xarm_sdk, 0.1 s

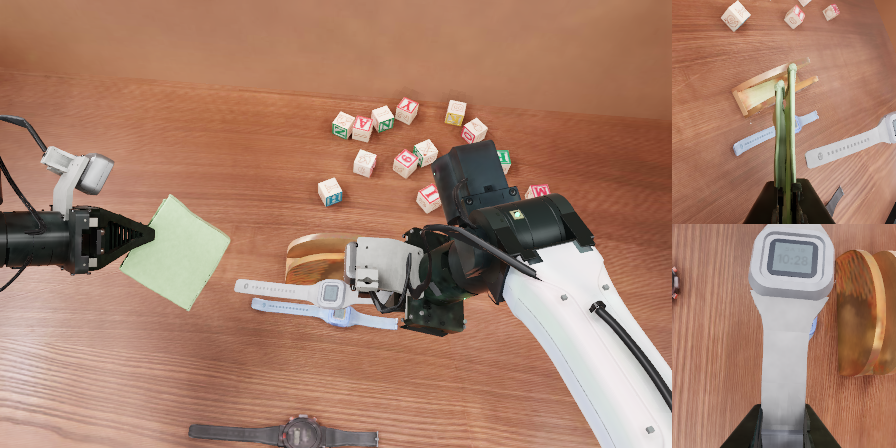R 305 -69 188, 9 44 -89, 99 4 12, 16. L 339 225 215, 40 -75 -53, -39 -66 64, 5. Camera 40 -17 805, 50 3 -87, 10 -99 2
right.set_servo_cartesian([305.2, -68.9, 187.8, 172.1, -25.5, 95.8])
right.set_gripper_position(153)
left.set_servo_cartesian([338.6, 224.6, 215.1, 129.2, -33.7, 3.4])
left.set_gripper_position(48)

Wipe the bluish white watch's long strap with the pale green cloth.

right.set_servo_cartesian([305.3, -69.2, 188.1, 172.1, -25.5, 95.8])
right.set_gripper_position(0)
left.set_servo_cartesian([337.2, 221.9, 209.7, 128.3, -33.5, 2.5])
left.set_gripper_position(0)
